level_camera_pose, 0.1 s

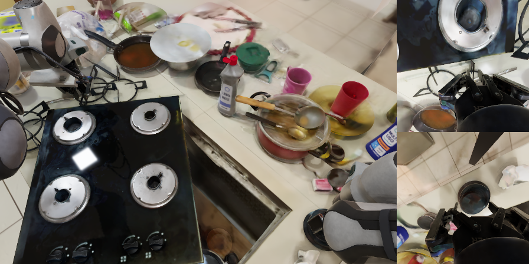R 352 713 174, 1 100 -1, -95 0 -31, 88. L -423 694 610, 0 100 -2, -100 0 3, 30. Camera 748, 0 84 55, 100 0 0
R588678293501600499405500469088 L394674403500600498400500503030

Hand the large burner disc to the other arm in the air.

R588681294501600498405500468088 L394677403500600500400500503030
